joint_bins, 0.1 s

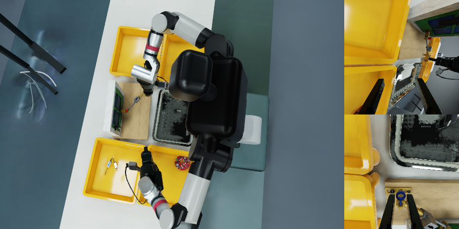R joints -94 -53 97 -98 106 -59 -19, 325 -141 88, -1 -2 -100, -7 100 -2, 19. L joints -35 92 -61 -108 -23 -21 -68, 273 244 127, 24 -66 -71, 24 -67 71, 63. Camera 127 276 1457, 3 -20 -98, -99 -14 0

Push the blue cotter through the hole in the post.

128 129 128 129 128 128 128 0 128 128 128 128 128 128 128 252
